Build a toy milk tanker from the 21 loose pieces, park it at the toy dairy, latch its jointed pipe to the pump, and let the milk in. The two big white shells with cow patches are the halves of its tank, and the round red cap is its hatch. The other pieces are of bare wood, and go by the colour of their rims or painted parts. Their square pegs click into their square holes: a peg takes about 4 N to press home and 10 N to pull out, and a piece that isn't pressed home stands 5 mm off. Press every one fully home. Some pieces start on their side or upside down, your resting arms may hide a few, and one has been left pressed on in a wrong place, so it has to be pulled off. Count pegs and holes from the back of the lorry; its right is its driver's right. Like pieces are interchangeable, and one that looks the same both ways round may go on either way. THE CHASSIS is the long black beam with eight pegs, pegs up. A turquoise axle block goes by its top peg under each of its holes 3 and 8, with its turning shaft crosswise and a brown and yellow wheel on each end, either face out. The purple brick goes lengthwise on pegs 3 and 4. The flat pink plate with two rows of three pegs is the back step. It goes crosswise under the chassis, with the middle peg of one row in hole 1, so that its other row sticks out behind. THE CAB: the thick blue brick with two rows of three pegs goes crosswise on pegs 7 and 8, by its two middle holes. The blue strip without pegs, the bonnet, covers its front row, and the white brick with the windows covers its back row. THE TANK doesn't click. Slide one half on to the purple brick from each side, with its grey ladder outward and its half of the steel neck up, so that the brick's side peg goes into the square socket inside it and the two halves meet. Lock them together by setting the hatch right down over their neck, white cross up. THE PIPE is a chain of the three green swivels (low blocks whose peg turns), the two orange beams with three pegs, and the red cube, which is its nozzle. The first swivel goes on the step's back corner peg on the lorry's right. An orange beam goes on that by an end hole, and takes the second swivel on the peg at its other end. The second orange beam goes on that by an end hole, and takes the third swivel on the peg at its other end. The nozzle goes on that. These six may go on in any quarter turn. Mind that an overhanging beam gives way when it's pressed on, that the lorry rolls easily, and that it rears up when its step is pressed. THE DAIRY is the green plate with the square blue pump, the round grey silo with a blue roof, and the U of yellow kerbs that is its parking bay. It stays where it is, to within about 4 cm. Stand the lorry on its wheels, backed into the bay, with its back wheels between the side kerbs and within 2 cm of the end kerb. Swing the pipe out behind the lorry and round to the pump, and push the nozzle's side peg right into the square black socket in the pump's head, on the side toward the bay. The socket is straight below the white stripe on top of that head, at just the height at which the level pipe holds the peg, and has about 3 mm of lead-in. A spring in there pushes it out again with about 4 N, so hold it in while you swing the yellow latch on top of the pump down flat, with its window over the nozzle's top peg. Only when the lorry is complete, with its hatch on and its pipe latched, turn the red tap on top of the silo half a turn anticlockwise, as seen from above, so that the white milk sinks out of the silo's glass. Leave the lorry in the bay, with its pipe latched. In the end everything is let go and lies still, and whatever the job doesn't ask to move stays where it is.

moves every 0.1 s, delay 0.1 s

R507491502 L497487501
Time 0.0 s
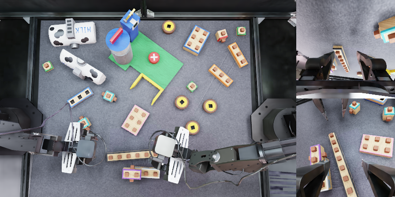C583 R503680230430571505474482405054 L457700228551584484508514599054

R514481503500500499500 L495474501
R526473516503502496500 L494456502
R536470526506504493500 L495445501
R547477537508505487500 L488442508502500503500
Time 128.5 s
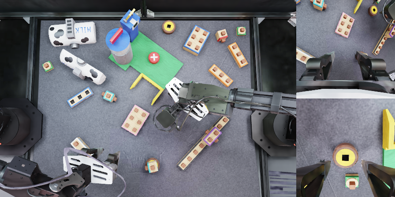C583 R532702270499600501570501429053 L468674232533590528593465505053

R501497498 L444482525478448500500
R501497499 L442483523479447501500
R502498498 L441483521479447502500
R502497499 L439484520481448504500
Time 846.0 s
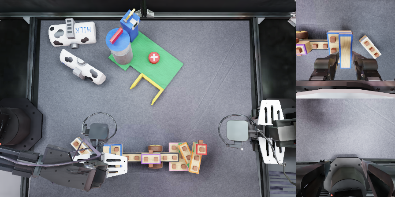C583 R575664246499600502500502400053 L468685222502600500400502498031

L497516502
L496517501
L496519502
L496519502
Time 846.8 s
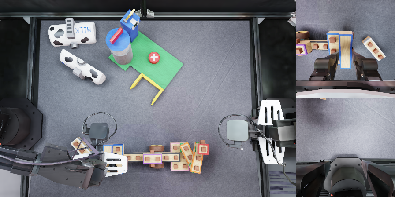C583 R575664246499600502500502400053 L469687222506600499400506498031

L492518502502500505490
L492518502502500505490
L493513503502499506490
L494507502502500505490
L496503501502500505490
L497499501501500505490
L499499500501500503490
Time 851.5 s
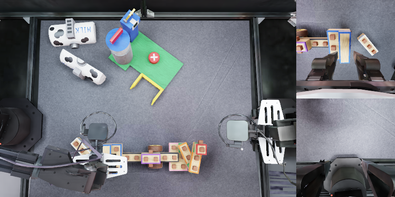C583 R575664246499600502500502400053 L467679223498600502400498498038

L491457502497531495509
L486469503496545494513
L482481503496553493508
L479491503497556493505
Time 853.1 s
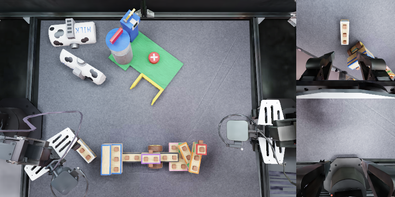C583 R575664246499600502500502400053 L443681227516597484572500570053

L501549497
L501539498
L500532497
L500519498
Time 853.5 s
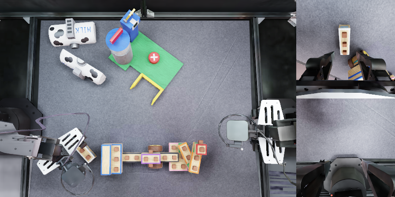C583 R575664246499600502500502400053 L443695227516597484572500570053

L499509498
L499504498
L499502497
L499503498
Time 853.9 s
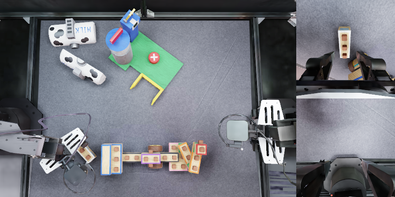C583 R575664246499600502500502400053 L443697227516597483572500570053

L498503498
L499503498
L499503498
L499503498
L499502499
L499502498
L500502497
L499502498
L499508497
L499515496
L499512496
L499513496
L499512496
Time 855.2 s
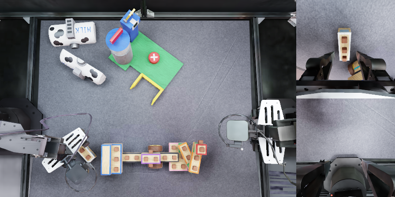C583 R575664246499600502500502400053 L444701227516597484571500570053

L498513496
L498510496
L499509496
L499509497
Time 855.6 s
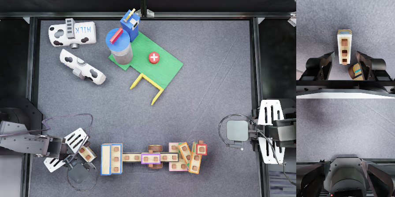C583 R575664246499600502500502400053 L444704226516597483571500570053

L498511497
L497511497
L498507497
L498505497
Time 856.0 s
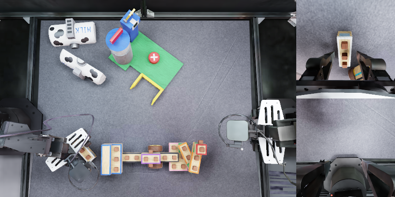C583 R575664246499600502500502400053 L444706226516597483571500570053

L497503497
L498502497
L499502497
L498502497
L498503498
L498502497
L498502497
L497502497
L499502497
L498502498
L499501497
L498502498
L498502497499501500460
L499502497499501500460
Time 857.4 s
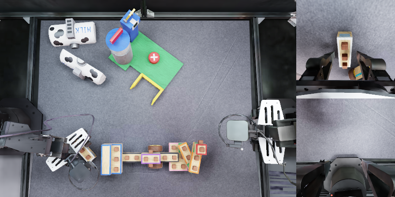C583 R575664246499600502500502400053 L444706226516597483571500570041

L499501497499500500460
L498502497499500500469
L499502498499500500469
L499502498499500500469
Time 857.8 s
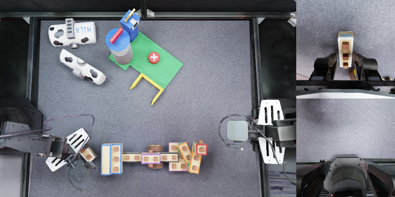C583 R575664246499600502500502400053 L443706226516597483572500570031

L498502498
L498502498
L498502499
L498502499
L498502499
L498502498
L499502498
L499502498
L499502498
L499501498
L498502498
L498502498
L498502498
L498502499
L498502499
L499502498
L498502499
L498491499
L498480499
L500464498
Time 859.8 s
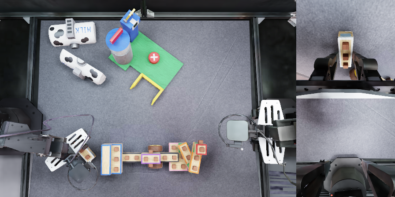C583 R575664246499600502500502400053 L442704226514598483572502569031

L503452498
L504447498
L503447498
L509446497500503498490
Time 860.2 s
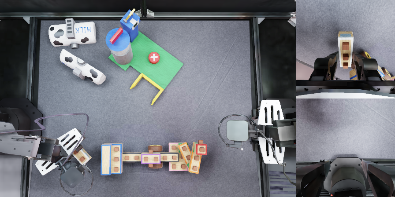C583 R575664246499600502500502400053 L442688226514598483572502570031

L514445496500507498490
L533455490500521499490
L550464487500533499490
L562476485499539500490
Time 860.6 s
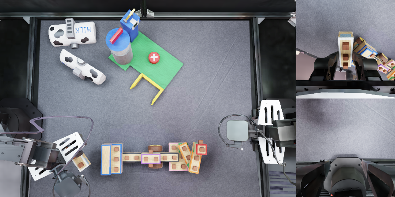C583 R575664246499600502500502400053 L451673225510598482587501550031

L565482485498540499490
L555497487497533499490
L545507488496527499490
L528514491497515499490
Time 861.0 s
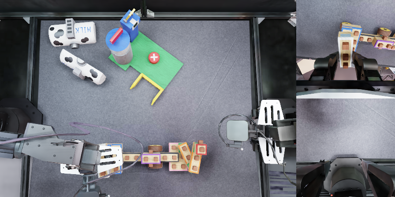C583 R575664246499600502500502400053 L470673222499598478600502507031

L515516494497506499490
L508508495498502498490
L505501496498501497490
L501499496
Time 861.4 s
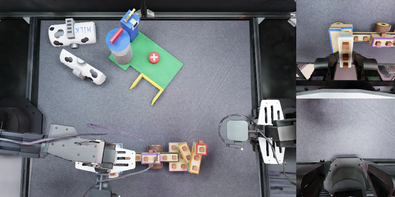C583 R575664246499600502500502400053 L474677221498597478600502501031

L500497497
L500498497
L500497496
L499498496
L500496496
L500498497
L499497497
L499498496
L500497497
L500498497
L500496497
L500497497
L500497496
L500497497
L501499496497500498490
L502501496497500497490
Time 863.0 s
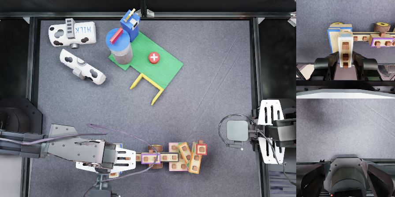C583 R575664246499600502500502400053 L474677221499597478600501501031

L501503496497499498490
L501504497497499498490
L500501497497500498490
L500500497
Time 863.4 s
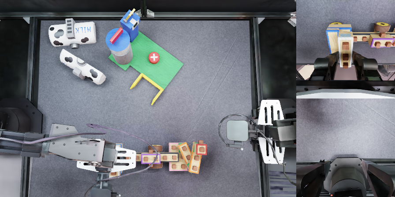C583 R575664246499600502500502400053 L474679221500597477600500501031

L500498496
L500497496
L500498497
L499497496
L500498497
L500498497
L500497496
L500496496
L500497496
L500497497
L500497497
L500498497
L501497497
L501497497
L500496497
L500497497
L500496497
L500497497
L500498497
L500497497
L500498497
L500500497
L500502497
L499502496
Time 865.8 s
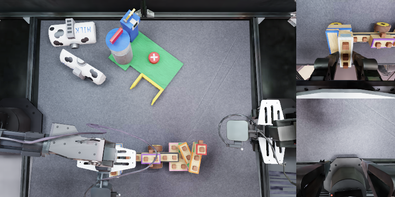C583 R575664246499600502500502400053 L474680221500597476600500501031

L500502497
L500503497
L499502497
L497503497
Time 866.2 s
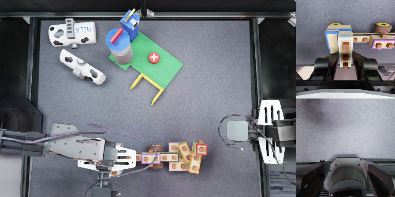C583 R575664246499600502500502400053 L474681221501597476600500501031

L498502497
L499499497
L500498498
L500498498
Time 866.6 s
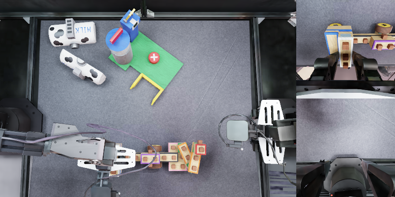C583 R575664246499600502500502400053 L474682221500597476600500501031

L499498496
L500498497
L500497498
L500497497
L500497496
L500498497
L500498497
L500497498
L499498497
L501497497
L500497497
L500497498
L500501498
L499506497
L498507497
L496510497
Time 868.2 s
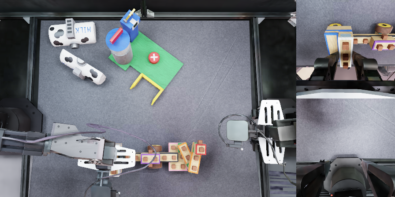C583 R575664246499600502500502400053 L474683221502597476600498501031

L495513498
L494516498
L493518498
L493520499
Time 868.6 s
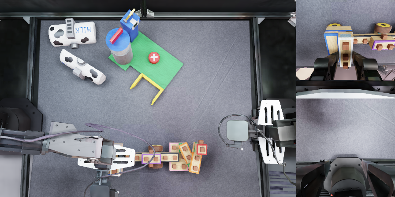C583 R575664246499600502500502400053 L475683221505597475600495502031

L491521499500500504490
L491519499500500504490
L490519499501500505490
L489519499501500505490
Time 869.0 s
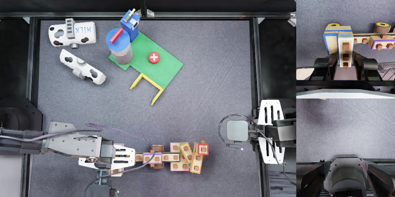C583 R575664246499600502500502400053 L476684221507596474600493502031

L489519499501501505490
L488519498500501506490
L490513498501501505490
L492507498501500506490
L493502498501500505490
L497498497500501504490
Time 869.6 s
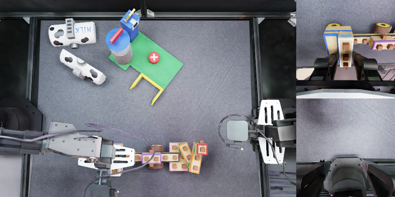C583 R575664246499600502500502400053 L474684221504597475600497502031

L498498497
L499501498
L499503498
L499502498
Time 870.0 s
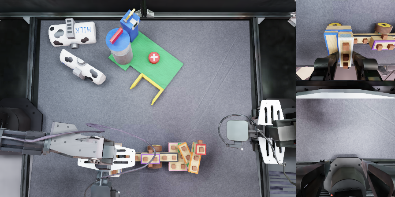C583 R575664246499600502500502400053 L474683221502597475600498502031

L499503498
L499503498
L499502497
L499503497
L499503498
L499503497
L499502497
L499502497
L499503498
L499502499
L499502498
L499502498
L499503498
L499503498
L499503498
L498503498
L499503498
L498507498
L498511499
L496514498
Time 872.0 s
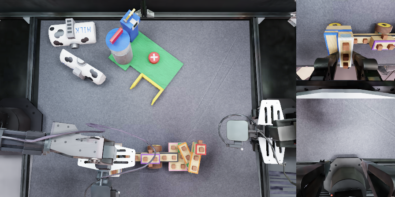C583 R575664246499600502500502400053 L474683221503597475600498502031

L495517499
L493519500
L492520499
L493517499
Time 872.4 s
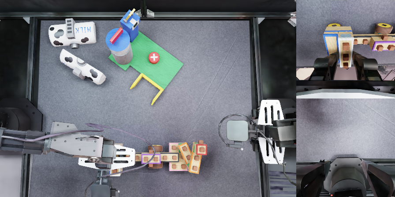C583 R575664246499600502500502400053 L475684221504596474600496502032

L492518498500500503490
L492517498501500503490
L491517499501500504490
L491517499501501504490
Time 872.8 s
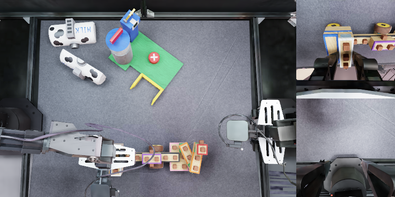C583 R575664246499600502500502400053 L475684221506596474600494502032

L491517499501501504490
L491512498501501505490
L493505498501501504490
L495499498501500504490
L498496498501500503490
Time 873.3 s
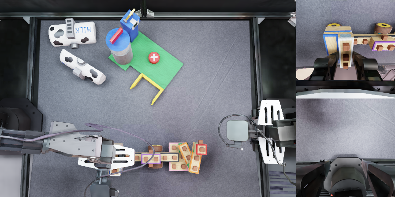C583 R575664246499600502500502400053 L474684221504597474600496502032

L500497498
L501498497
L501497497
L501497497
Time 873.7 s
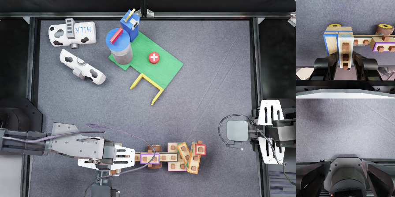C583 R575664246499600502500502400053 L473684221501597476600499502031

L501497497
L502497497
L501497497
L501497497
L501497497
L501497498
L502497497
L501497497
L501497496
L501498497
L501497497
L502496497
L502497497
L502497498
L501498497
L502496497
L502497497
L501497497
L501497497
L501497497
L501498497
L501497497
L502497498
L502497498499500499523
L502497497499500499523
L501497497499500499520
L503496497
L502497498
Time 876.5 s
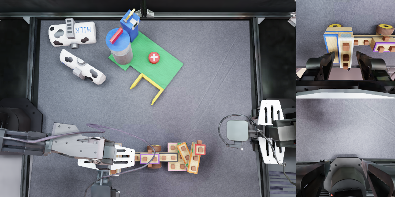C583 R575664246499600502500502400053 L473685221501597476600500502053

L502496497
L501497497
L502497498
L502497497
L501485497
L502474498
L500463503500500497500
L499456509502501495500
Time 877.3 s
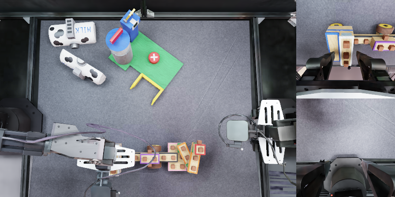C583 R575664246499600502500502400053 L473680221499597477600501501053

L492468530507503490500
L487483552513504486500
L481496566517505485500
L477501570519506486500
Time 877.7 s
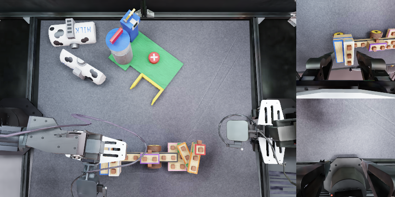C583 R575664246499600502500502400053 L468673236510599490599490495053

L475502568520508488500
L472504567521509490500
L470504566522510492500
L468505566523511494500
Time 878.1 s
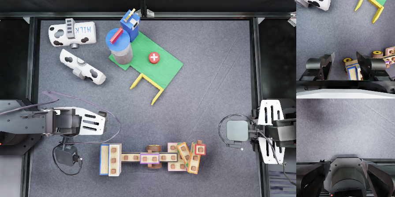C583 R575664246499600502500502400053 L458674261522597514596481479053

L467505564523512497500
L465507564524512499500
L464506562524512501500
L464506560524513503500
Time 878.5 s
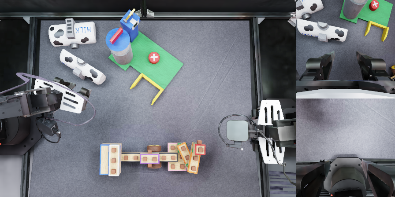C583 R575664246499600502500502400053 L446676284528589537591488459053

L472516544518510504500
L481525530513507503500
L492528513506505502500
L497528504502503501500
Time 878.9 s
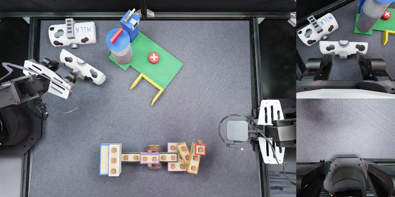C583 R575664246499600502500502400053 L438681297530582550586499449053

L500520500
L499512499
L499507499
L498506500
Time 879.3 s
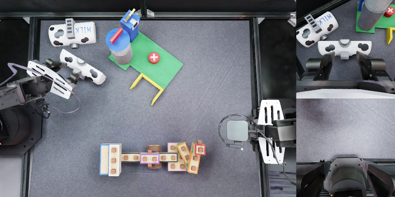C583 R575664246499600502500502400053 L438685297530581550586500448053

L498506499
L498507499
L498506499
L499506499
L499505499
L498505499
L499505499
L499505499
L499505498
L499512500
L498520501
L498518500
L498517500
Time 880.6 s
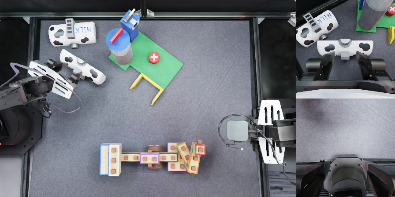C583 R575664246499600502500502400053 L438688298530581550586500449053

L498517499
L498517500
L498513499
L498513499
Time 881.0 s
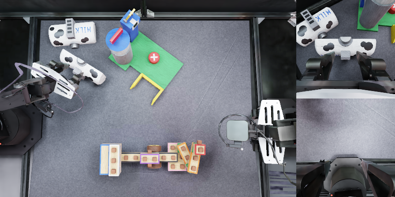C583 R575664246499600502500502400053 L438692298530581550586500449053

L498513499
L498514499
L497514498
L497514497
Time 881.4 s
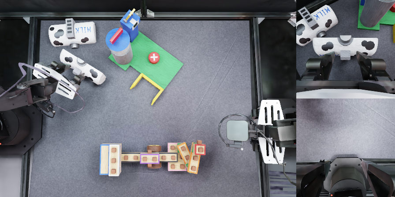C583 R575664246499600502500502400053 L438694298530581550586500449053

L497510498
L497507499
L497506498
L497506498
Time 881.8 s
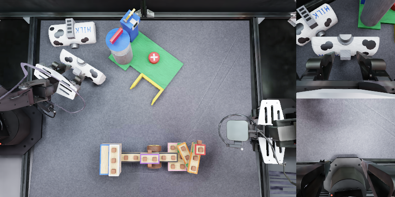C583 R575664246499600502500502400053 L438695298530581550586500449053

L497505498
L498506498
L497505498
L497506498
L497505498
L497506498
L498505498
L498505497
L498505498
L497505498
L498505498
L497505498
L498505498
L497506497
L497505498
L497505498
L498505498
L497506498
L497505498
L498504498
L498505498
L498505498499500501460
L499504498499500500460
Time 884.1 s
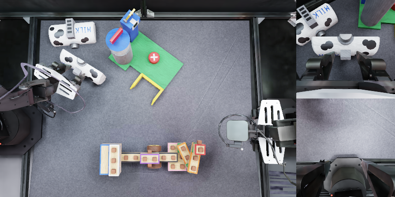C583 R575664246499600502500502400053 L438695298530581550586500449040

L498505498499501500460
L498505498499501501475
L498505497499500501475
L497506498499500501475
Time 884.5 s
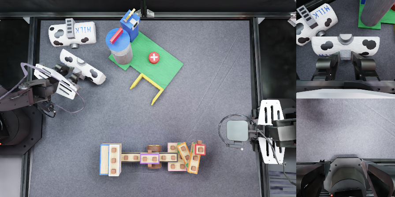C583 R575664246499600502500502400053 L438695298530581550586500449026

L498505497
L497505498
L498505497
L498506497
L498505497
L497505498
L497505497
L498505498
L497506498
L497506498
L497506497
L498504498
L497505497
L497493497
L498479498
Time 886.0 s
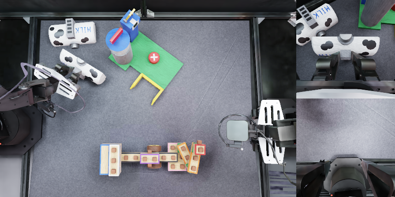C583 R575664246499600502500502400053 L437695298530582550586500448026

L499462499
L502449500
L503444497497495497490
L504441495495491495490
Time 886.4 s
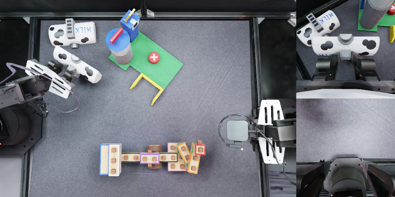C583 R575664246499600502500502400053 L436681297528582549587501450026

L505453484485477491490
L509462475478464487490
L511475470473456486490
L513484470473454487490
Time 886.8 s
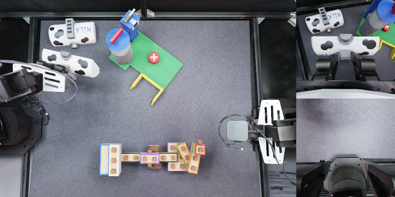C583 R575664246499600502500502400053 L438667291520589540598481492026

L514493472473453490490
L516497472473452492490
L520501473474451495490
L524504474475451497490
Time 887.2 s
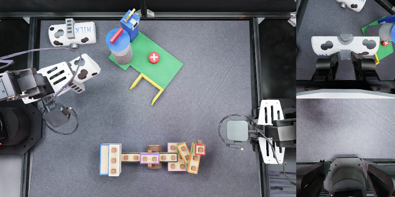C583 R575664246499600502500502400053 L442666281510597520578480559026

L528504475476450501490
L532502476476450503490
L537498477478450507490
L541494477479450510490
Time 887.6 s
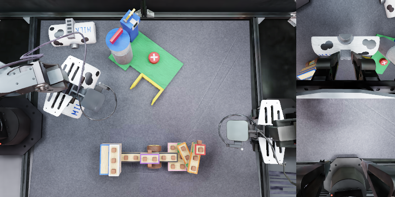C583 R575664246499600502500502400053 L452667273499600496523504597026

L547491478481450514490
L551490477482451518490
L557494476485453522490
L561498474486455526490
